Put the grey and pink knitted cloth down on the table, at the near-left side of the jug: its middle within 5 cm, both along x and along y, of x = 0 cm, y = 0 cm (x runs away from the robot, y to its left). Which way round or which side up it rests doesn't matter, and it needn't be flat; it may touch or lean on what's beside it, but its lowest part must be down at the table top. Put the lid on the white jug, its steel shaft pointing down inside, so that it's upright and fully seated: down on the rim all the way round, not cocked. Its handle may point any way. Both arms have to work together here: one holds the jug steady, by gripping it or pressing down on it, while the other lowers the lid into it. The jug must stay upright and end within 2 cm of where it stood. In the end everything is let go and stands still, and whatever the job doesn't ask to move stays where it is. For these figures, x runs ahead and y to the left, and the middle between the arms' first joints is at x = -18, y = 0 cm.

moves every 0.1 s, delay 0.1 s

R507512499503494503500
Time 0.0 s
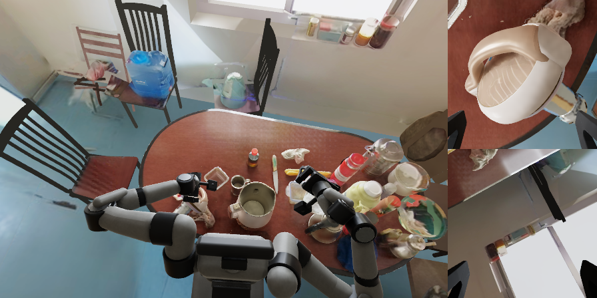C559 R578697345502563578417458536089e603726248 L466772356500600499495499400089e409684306

R515525498505488506500
R524541503506487508500
R525547509507487508500e480541504
R520550517505490506500e482542517
R516542523506494504500
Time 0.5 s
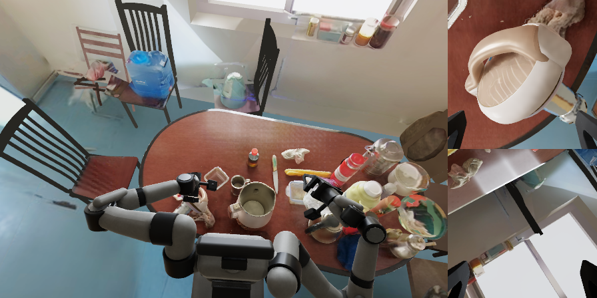C559 R585716348478556580417446515089e596737246 L466772356500600499495499400089e409684306

R511542528504497502500
R509544532503500501500
R505542536501503500500
R504541538500504500500e486519521
R503541540499506499500e490514518
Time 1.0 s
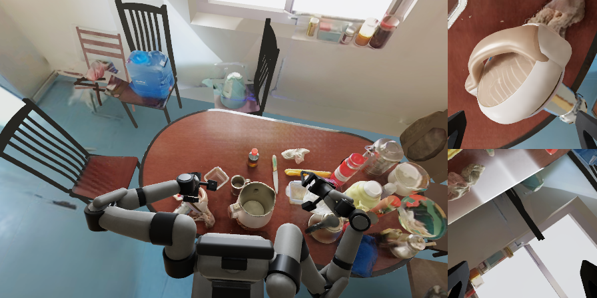C559 R590741365475553581419443513089e588753259 L466772356500600499495499400089e409684306

R503542542498509498500
R502541543497511498500
R502539544496512498500
R504539545495514498500
R505540545493515497500
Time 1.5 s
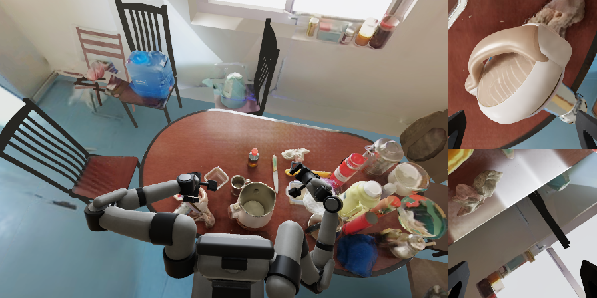C559 R589764386489559580421446529089e584758269 L466772356500600499495499400089e409684306

R504539545492516497495
R503538547492517496495
R503537547491519496500
R502536546489520497500
R502532544488520497500
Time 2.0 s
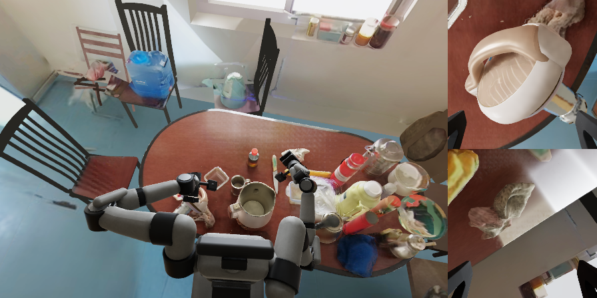C559 R589787409515572568431458559084e579759288 L466772356500600499495499400089e409684306

R500528541488519497500e481483557
R500521533490516498500e483481549
R500515526491513499500
R501506515495507499500
R499498507
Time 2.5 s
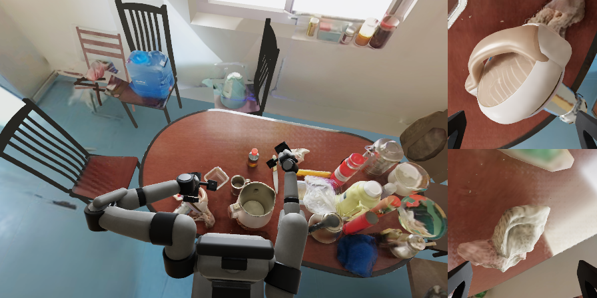C559 R589801425534582546449475583084e570752311 L466772356500600499495499400089e409684306

R501496502
hold
hold
hold
hold
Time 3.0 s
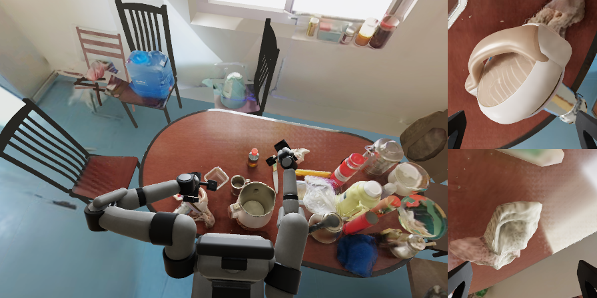C559 R589800426535582546449475582084e569750314 L466772356500600499495499400089e409684306

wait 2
R505510501500502501500
R509520502500504501500
R508528504500503501500
R507525509501503501500
R505519509
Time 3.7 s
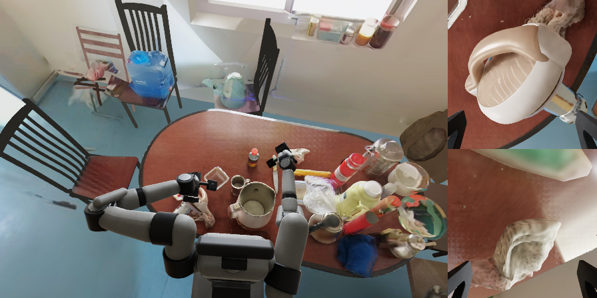C559 R592812425537583542454477586084e567747318 L466772356500600499495499400089e409684306

R503507513502501501500
R503504512
R503505510501501501500
R501503506501501501495
R497497505502500501495
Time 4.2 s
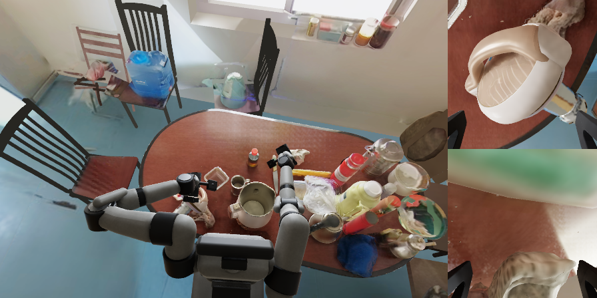C559 R594814431538582543456475586082e565738327 L466772356500600499495499400089e409684306

R500500500500500500492
R500500500500500500492
R500499501500500500492
R500500501500500500494
hold
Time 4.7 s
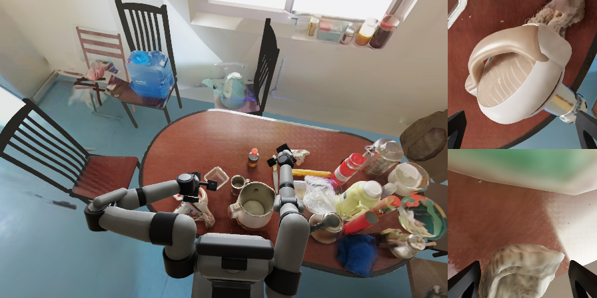C559 R594815430538582542456475587069e564738327 L466772356500600499495499400089e409684306

hold
R500498502
hold
hold
hold
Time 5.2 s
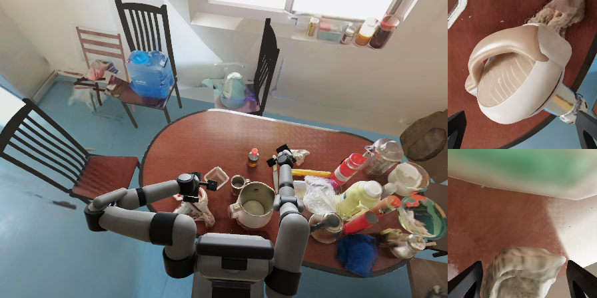C559 R594815430538582542456476587067e564737328 L466772356500600499495499400089e409684306

hold
R500500500501500501495
R500500500500500501495
R500500499500500500492
R500500499500500500492
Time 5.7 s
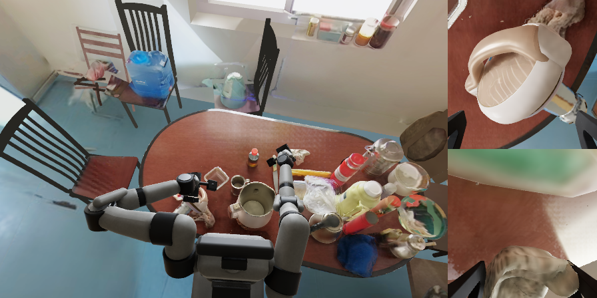C559 R594815430538582543456475586060e564737328 L466772356500600499495499400089e409684306

R502500499500500500492
R502502498499500500492
R501501499500500500492
R500503498499500500492
R500501499500500500492
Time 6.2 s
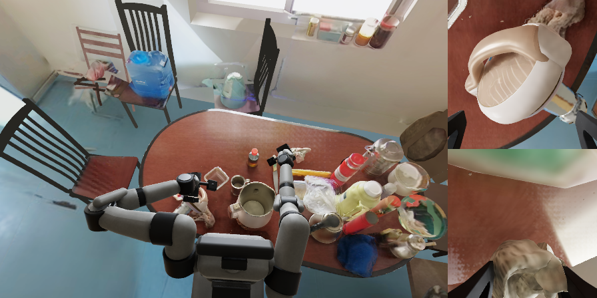C559 R594814431538581544456474586047e564737328 L466772356500600499495499400089e409684306

R500501499500500500492
R500503498500500500492
R499502499500500500492
R499500500500500500492
R499500500500500500492
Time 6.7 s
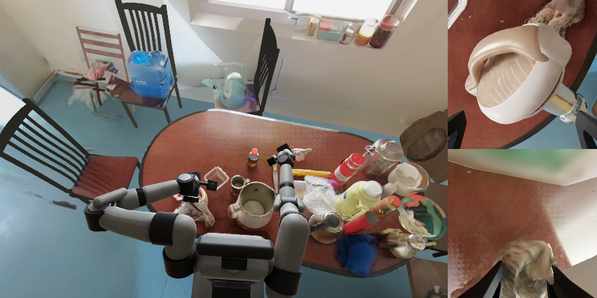C559 R594814431538581544456474586033e565737328 L466772356500600499495499400089e409684306

R500501499500500500495
R500502499499500500495
R500501499499500500506
hold
hold
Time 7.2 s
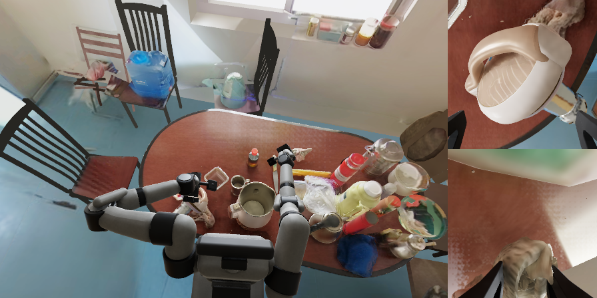C559 R595814431538582544456475586032e565737328 L466772356500600499495499400089e409684306

hold
hold
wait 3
R499495498
R498490496
R498486494
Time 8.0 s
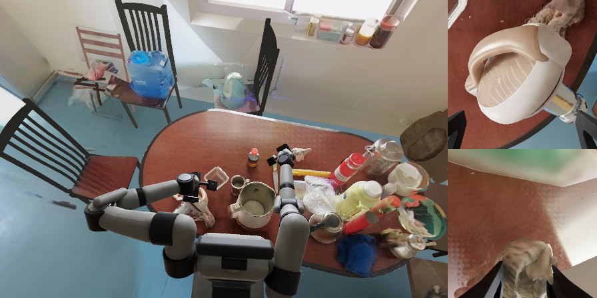C559 R594812431538582543456475586032e565740325 L466772356500600499495499400089e409684306

R500485491
R498476491
R496470490e513515477
R496467490e512512480
R498469489
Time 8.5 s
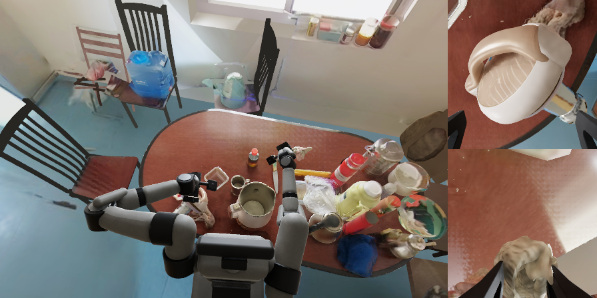C559 R591801426538582543456475586032e569749315 L466772356500600499495499400089e409684306

R498474491
R500478493
R502487496
R502494499
R503499499
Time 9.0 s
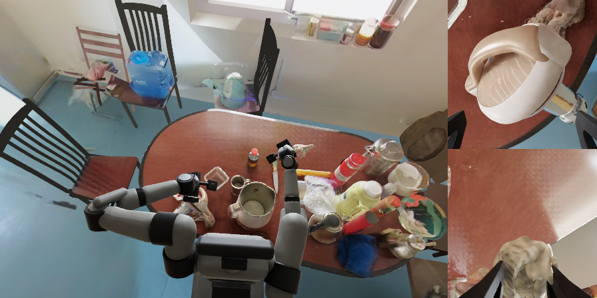C559 R589791423538582543456475586032e571752310 L466772356500600499495499400089e409684306

R503498500
R502497501
R502496501
R502497501
R502498501
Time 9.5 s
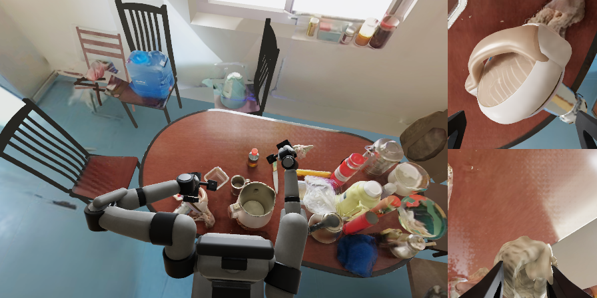C559 R590791423538582543456475586032e571752310 L466772356500600499495499400089e409684306

hold
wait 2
R497491487498490500500
R495480474496480500500
R497470463494473497500
R494471457492470496500
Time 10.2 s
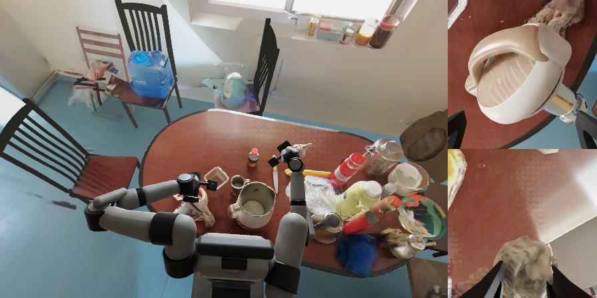C559 R588784416528584547440477576032e577752305 L466772356500600499495499400089e409684306

R488469455493469496500
R488467456493469496500
R485467456493469495500
R485466456494469495500e547456482
R481465457494469495500e548446483
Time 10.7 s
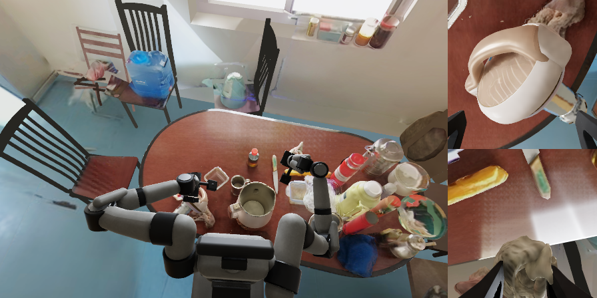C559 R580768394505589546407488534032e596743294 L466772356500600499495499400089e409684306

R481465456493469494500
R476464457494469494500
R474460459496469494500
R471462458496469494500e518442499
R469464458495470493500e513442503
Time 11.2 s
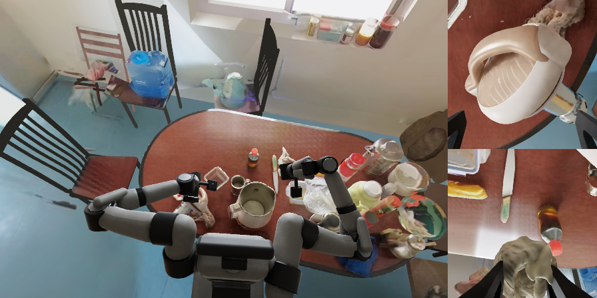C559 R566749369489594533403497475032e612715290 L466772356500600499495499400089e409684306

R467465458495470493500
R465466459496470493500
R465467461497472493500
R464468463497473493500
R462470465498474493500
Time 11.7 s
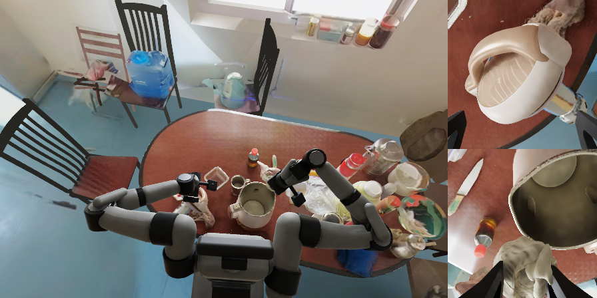C559 R549734346486598515428501430032e612690295 L466772356500600499495499400089e409684306

R462471469501474493500
R458475468501473492500
R455480466500473491500
R450488466501473490500
R448496466501473489500
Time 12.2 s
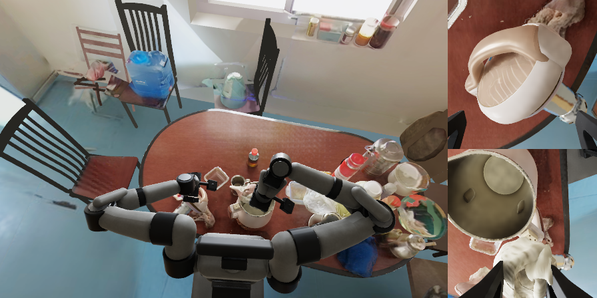C559 R531726328494600507463504407032e601669302 L466772356500600499495499400089e409684306

R447513466500476489500
R449526468501479490500
R458543472501485492500
R465555476501491494500
R475564485502498498500
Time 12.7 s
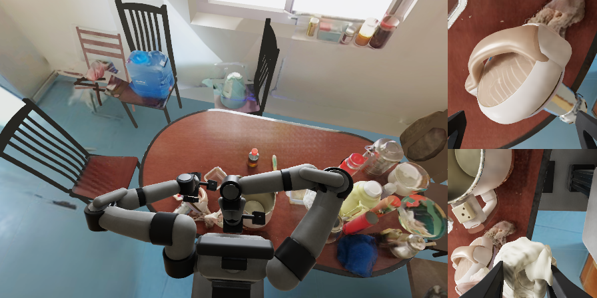C559 R509741310510599507497507400032e575662321 L466772356500600499495499400089e409684306

R479567490502502502500
R487570491501508506500
R490570493502512509500
R496567494501516514500e536581501
R498564496502519518500e551583483
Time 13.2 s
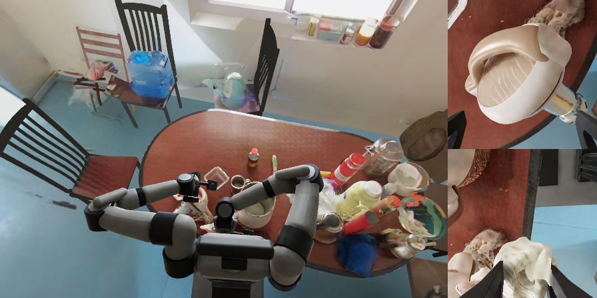C559 R503772308502599510485511402032e570682330 L466772356500600499495499400089e409684306

R505557494502523521500
R506547491502523524500
R507537494502522526500
R511532498503522526500
R514533501502513515500
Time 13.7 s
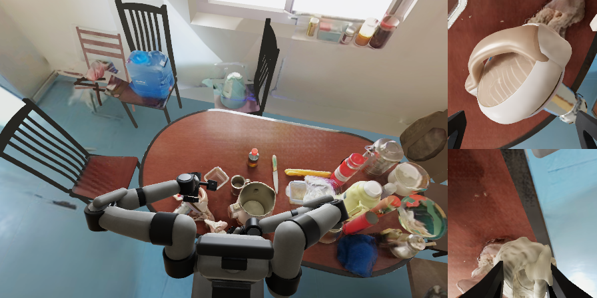C559 R504796309467592523447503415032e594707315 L466772356500600499495499400089e409684306

R520539503500504504500
R514530506e495502506
R513522509e494497509
R506512506
R501507504
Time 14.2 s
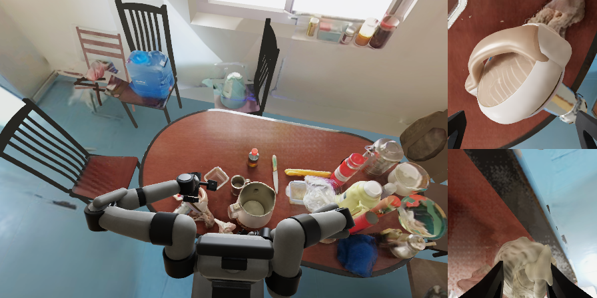C559 R513812311463589526440498420032e598709309 L466772356500600499495499400089e409684306

R496502499500499501534
R496500500500499501534e496499506
R496500500500499501523e496498505
R497500500500500501505
R498499500
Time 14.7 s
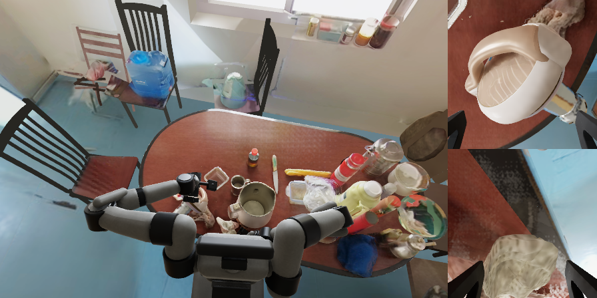C559 R513813311462589526441498420065e597709310 L466772356500600499495499400089e409684306

R498499499
R498500499
hold
hold
hold
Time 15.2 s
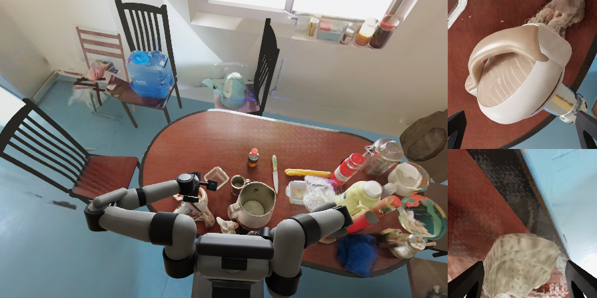C559 R512813311462589526440497420065e597709310 L466772356500600499495499400089e409684306

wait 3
R501488500501501500500 L501504506499509497491
R501476500501502501500 L503507513497517493491
R497464509502511502500 L500510520496524491485
R495460518504519502500 L499513522495528490491
R489463527506525503495 L500515520493529489485
R486468536507528502495 L502516520492529488491
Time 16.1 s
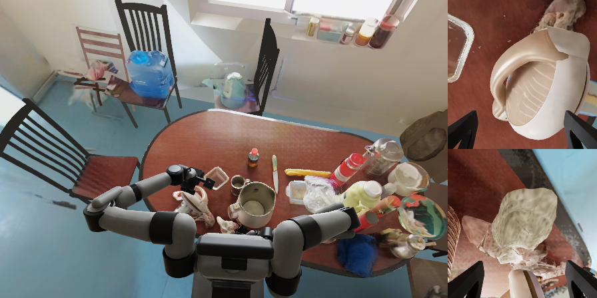C559 R510799315465587536428499431064e600704307 L467776364513599491458497409068e409686307

R492469531507529503492 L505515518491529487485
R496467517507527506492 L504515515489528488491
R502473511509523506492 L505513510489522489486
R507481505511520504492e497508500 L508510507490516488491
R505492498505511502493e496503504 L506506501493509493495
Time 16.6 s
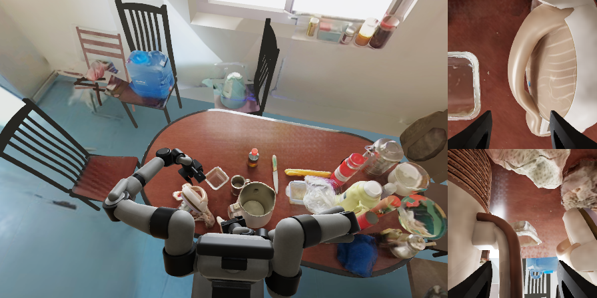C559 R509783327484576563403499476048e601708305 L467782373525590465420499440041e415700318

R498495501502502501500 L505503500497503497500e507502507
R500498506 L503500499e502496503
R500499503 L502499501
R499499503 L502497503
R500499502 L502497503
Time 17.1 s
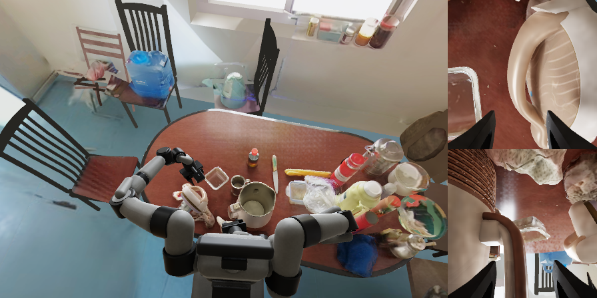C559 R508783326484575564403498477045e600709306 L468783373525589461419498442041e417704321

R500499502 L502498501
hold
hold
hold
hold
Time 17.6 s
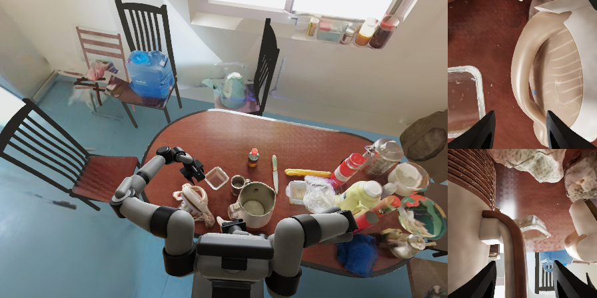C559 R508782327484575564403498478045e600709306 L468783373526589462419499442041e417704321

hold
R500500509 L503509497
R501501518 L507517495
R501506520 L509527491500500500500
R501513515e494498510 L509535485500501500500
R500511507499499500495e493498510 L506533485
R496501504501499501495 L504526487
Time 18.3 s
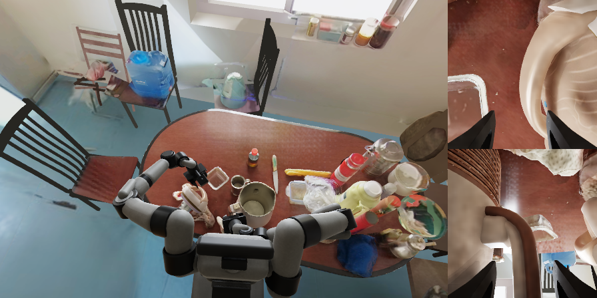C559 R509785335485575565403500478044e599708308 L473791371528589464418502443041e418708322

R498500499500500501492 L504520491
R498500497499500501492 L503518492
R499501497499500501492 L499517490498499501460
R499501497499500501492 L495517486497499502460
R500501498499501500492e497496505 L495515486497499502472
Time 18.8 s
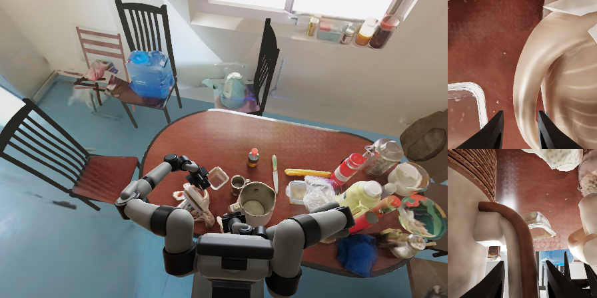C559 R508785335484574565403499477030e598708310 L475795370528589465418504443021e419710322

R501501499500501500492e497496505 L496513488497500502485
R501500502501500499492 L495514488497500502488
R501500502501500500495 L495514487497500502489
R501500501500500500495 L495506487497500502489
R501501501500500500506 L495497487497500502489
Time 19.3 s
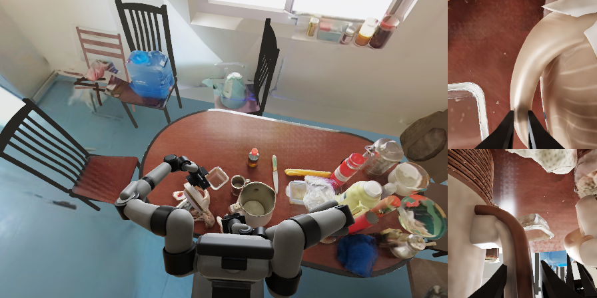C559 R508785335483575564403498477024e597707311 L475795370529589466418504443010e419710321

L494488488497500502491
R500500500 L500500500500500500500
R500500500 L500500500500500500500
L499501503
L499501496
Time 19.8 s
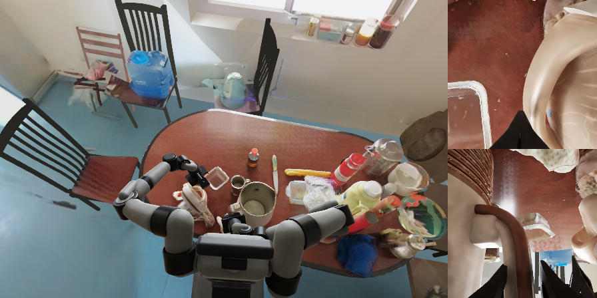C559 R508785335483574565403499477024e597707311 L475793370530589466419505442000e418709321

L498503497
L497503497
L494498498499501502514
L490494500498503502509
L490494500498504502538
L492497501499503502531
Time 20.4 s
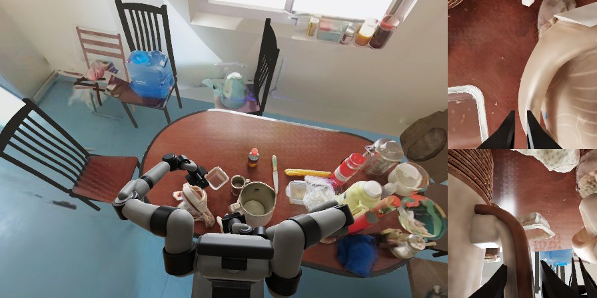C559 R508785335483574565403498477024e597707311 L473792369528589463417503444014e418708321

L496499501500502501519
L498499501
L498499501
L498500501
hold
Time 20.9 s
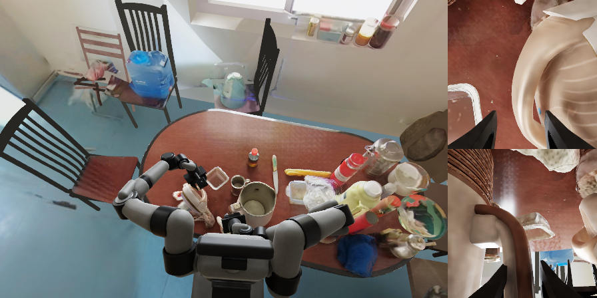C559 R508785335483574565403498477024e597707311 L472791369527589462416503446038e418708321

hold
hold
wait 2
L503507499
L505514498502500500500
L507519495
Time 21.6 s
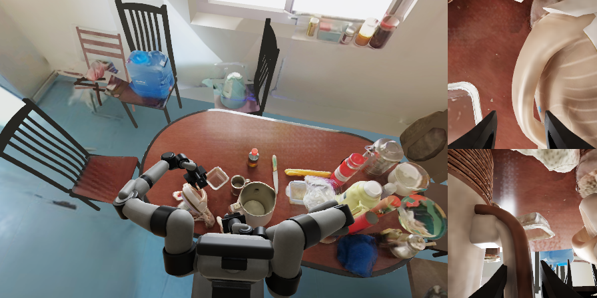C559 R508785335483574565403498477024e597707311 L472793370526589463415503447038e418709321

L507520491
L506517492
L506516492
L502511493499499500461
L500508493499499500461
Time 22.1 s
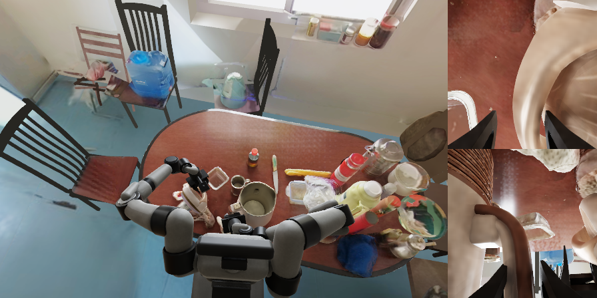C559 R508785335483574565403498477024e597707311 L474799367526590464415503447024e419712321

L500504496500499499476
L500504496499499500479
L501504496499499500479
L501504496499500500479
L500504496
L500504496
L500504496
L500504496
L500503496
L500503496
L500503496
L499503497
L499504497
L500503496
L500503496
L499503496
L499503496
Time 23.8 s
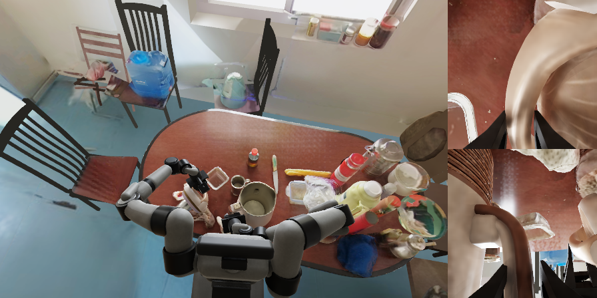C559 R508785335483574565403498477024e597707311 L474799367527590464416504446021e419712321

L500503496499500500514
L500503496499500500507
L500503496499500500506
L499497504
L500495507
L500495507
